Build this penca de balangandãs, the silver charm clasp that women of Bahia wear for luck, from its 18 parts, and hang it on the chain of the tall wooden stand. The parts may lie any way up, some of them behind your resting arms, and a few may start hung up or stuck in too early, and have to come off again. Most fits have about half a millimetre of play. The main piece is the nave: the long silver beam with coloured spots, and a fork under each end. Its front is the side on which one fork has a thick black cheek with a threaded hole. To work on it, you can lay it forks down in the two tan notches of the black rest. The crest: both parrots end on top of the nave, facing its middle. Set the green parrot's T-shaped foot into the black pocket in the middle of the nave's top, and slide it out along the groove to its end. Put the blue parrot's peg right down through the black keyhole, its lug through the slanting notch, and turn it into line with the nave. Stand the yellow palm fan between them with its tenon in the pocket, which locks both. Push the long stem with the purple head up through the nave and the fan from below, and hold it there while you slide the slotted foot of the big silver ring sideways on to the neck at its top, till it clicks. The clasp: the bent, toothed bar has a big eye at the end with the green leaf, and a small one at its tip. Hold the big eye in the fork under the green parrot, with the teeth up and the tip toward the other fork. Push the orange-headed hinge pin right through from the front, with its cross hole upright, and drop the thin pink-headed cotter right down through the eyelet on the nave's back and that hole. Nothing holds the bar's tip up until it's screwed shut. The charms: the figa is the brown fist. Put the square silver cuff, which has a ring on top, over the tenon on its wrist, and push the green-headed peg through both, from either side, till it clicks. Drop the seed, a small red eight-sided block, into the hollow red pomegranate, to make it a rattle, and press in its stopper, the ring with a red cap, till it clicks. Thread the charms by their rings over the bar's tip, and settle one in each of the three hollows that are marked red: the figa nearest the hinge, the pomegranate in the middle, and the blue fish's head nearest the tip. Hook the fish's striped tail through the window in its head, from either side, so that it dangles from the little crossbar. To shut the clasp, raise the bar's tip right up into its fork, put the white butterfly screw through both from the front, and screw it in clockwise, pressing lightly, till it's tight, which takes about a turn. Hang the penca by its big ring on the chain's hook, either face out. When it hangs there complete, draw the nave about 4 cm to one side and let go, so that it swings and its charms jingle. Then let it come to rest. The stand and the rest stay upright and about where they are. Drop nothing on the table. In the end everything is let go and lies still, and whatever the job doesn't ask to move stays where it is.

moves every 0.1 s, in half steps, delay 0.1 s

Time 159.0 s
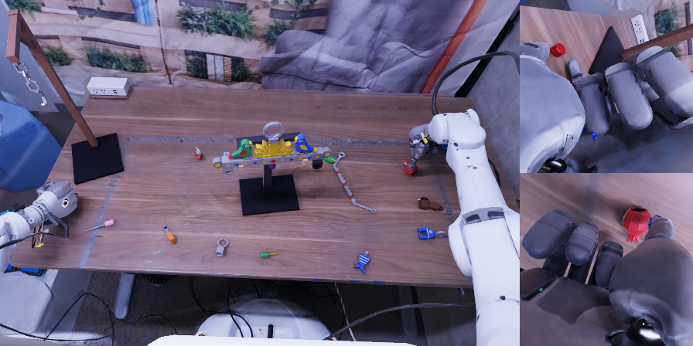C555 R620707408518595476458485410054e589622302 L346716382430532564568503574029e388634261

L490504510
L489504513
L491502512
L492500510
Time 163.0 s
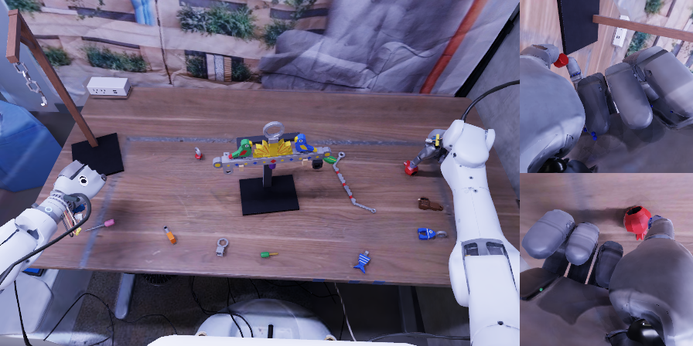C555 R623705405487599490426483434054e591634293 L387690371443568546530466589011e385630231

R502500492507524514500 L565470481505488476491
R502498494507522512500 L561472481505490476491
R502500494509522514500 L559472479505488476491
R504498492509524516500 L563470479505486476491
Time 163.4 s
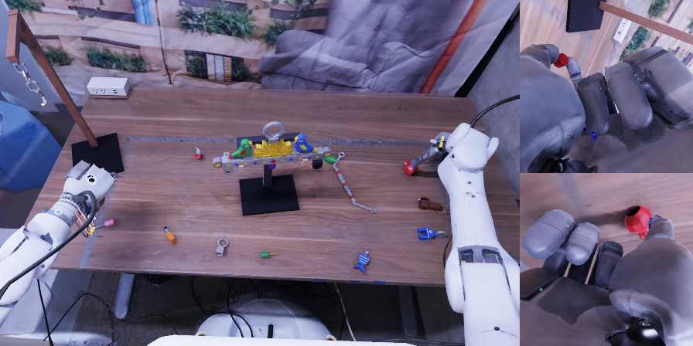C555 R623704404478597498418480446054e590637291 L399686367451576543517460590011e389634225

R506500492509522514500 L563472479503488476491
R504498494509522512500 L565476479503490476491
R504498492507522514500 L563474479503490476491
R504498494507520514500 L561478479503490476491
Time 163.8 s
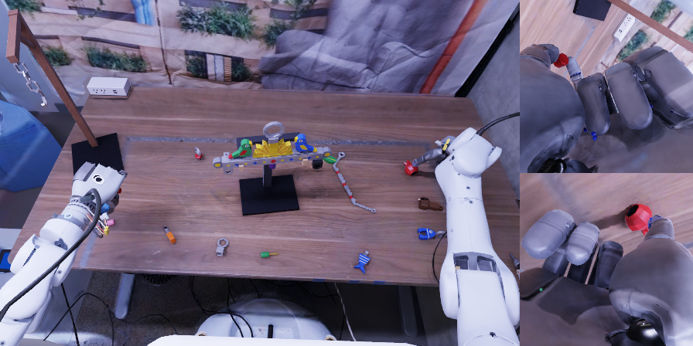C555 R624704403469595507413475458054e588640289 L411681364460582541502456590011e395638220

R504498496504514508500 L540484488503494486491
R498508498504508504500 L534488490501494488491
R494512500502506504500 L530488489501494488491
R496516498502506506500 L532486491501496488491
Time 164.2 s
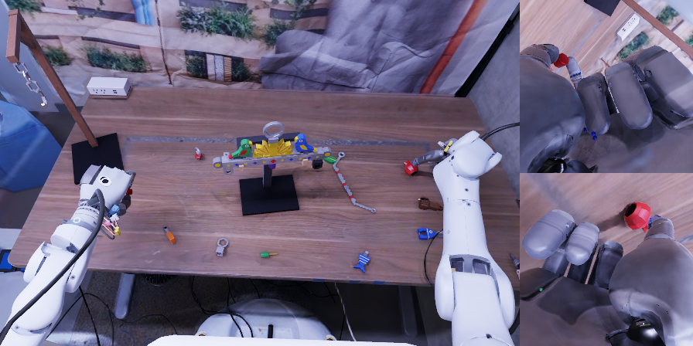C555 R624704403466593513411472464054e587642288 L419678361467585540493455589011e399642217

R498512498502506504500 L524490491502496490491
R500510498500506502500 L520492493502496492491
R496512496500504502500 L518494493500496494491
R498508498500504502500 L516492495500498494491
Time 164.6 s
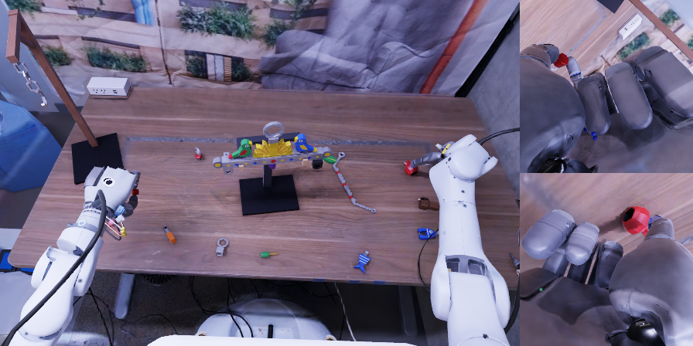C555 R623706403464592515410471467054e585642288 L423676360471587540487455589011e402643215

R500508498 L516490495502498494491
R500508498502504504500 L514490495502498494491
R500506500 L512494495
R500504498 L506496498
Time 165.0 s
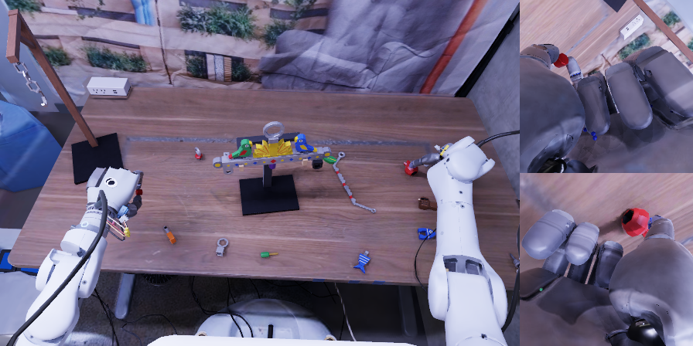C555 R623708403464592517410470469054e584643289 L426675359473588540485455588011e404644214

hold
hold
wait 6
R494514502
R490526504
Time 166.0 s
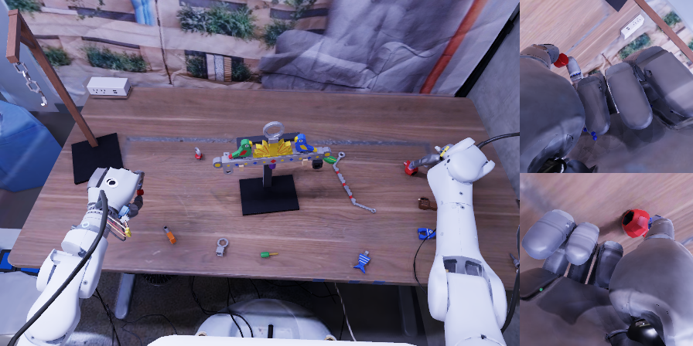C555 R623708403463591517410470469054e584643288 L427675359474588540485456588011e404644214

R486530505498500500500
R490520504
R494508506
R494508504
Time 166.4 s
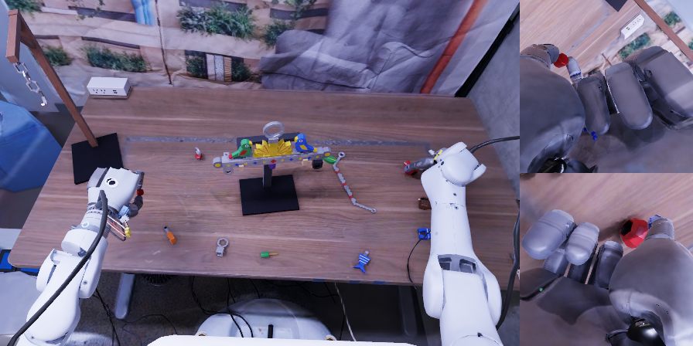C555 R621713403463591517410469470054e582643289 L427675359474588540484456588011e404644214

R494510504
R492514504
R492514504
R494508504
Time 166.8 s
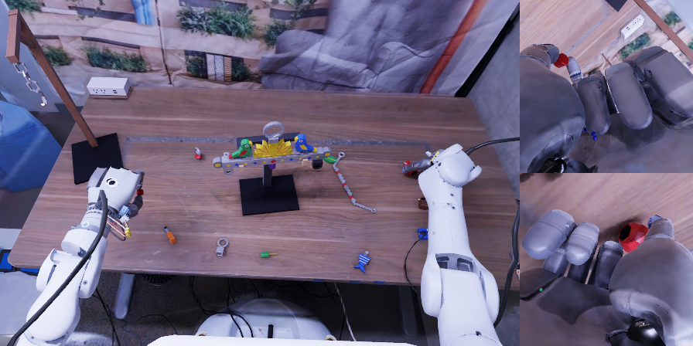C555 R620715404463592517410469470054e582643290 L427675359474588540485456588011e404644214

R498504504498498500491
R498502504498498500491
R498502502500500500490
R496502502500500500495
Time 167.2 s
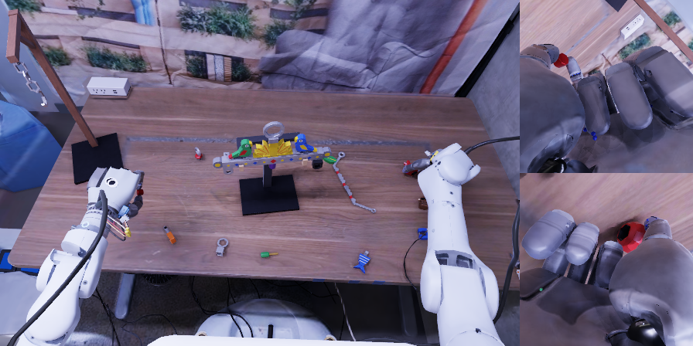C555 R620716404463592516410469469045e582642291 L427675359474588540485456588011e404644214

R498502502500500500494
hold
R500500502500500500463
R500498502500500500465
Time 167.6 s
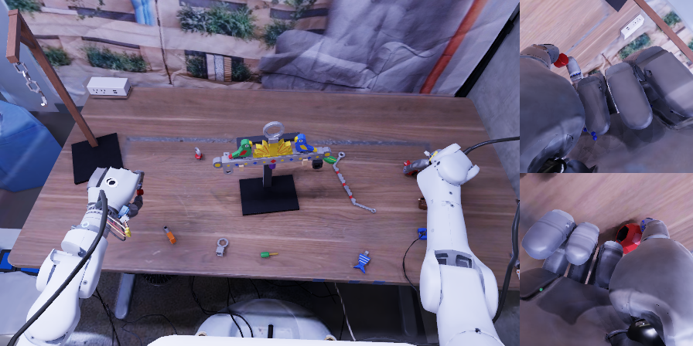C555 R620716405463591516410469470037e581642291 L427675359474588540485456588011e404644214

R500498502500500500467
R500500502500500500467
R500500502500500500467
hold
